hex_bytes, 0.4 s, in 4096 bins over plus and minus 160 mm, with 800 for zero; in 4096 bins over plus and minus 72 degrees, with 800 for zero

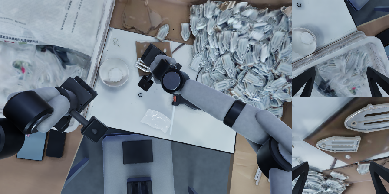R 105 705 208, 22 92 33, -81 -1 59, 89. L -150 513 29, 2 100 0, -66 1 -75, 75. Camera 769, 6 99 10, 100 -6 0

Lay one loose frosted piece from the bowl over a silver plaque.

AF767C5B275090F708001714459A3E8017F1594910
